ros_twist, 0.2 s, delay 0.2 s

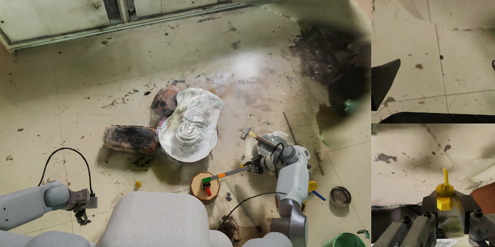R 476 -315 77, 9 58 -81, -98 21 4, 21. L 227 363 135, 4 -17 -98, -99 -17 -1, 101. Camera -7 -37 1476, 45 1 -89, 5 -100 2

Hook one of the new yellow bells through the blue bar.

right_twist: {linear: {x: 0.015, y: -0.063, z: 0.105}, angular: {x: -0.42, y: -0.14, z: 0.22}}
right_gripper: {position: 0.000}
left_twist: {linear: {x: 0.000, y: 0.000, z: 0.000}, angular: {x: 0.00, y: 0.00, z: 0.00}}
left_gripper: {position: 0.101}
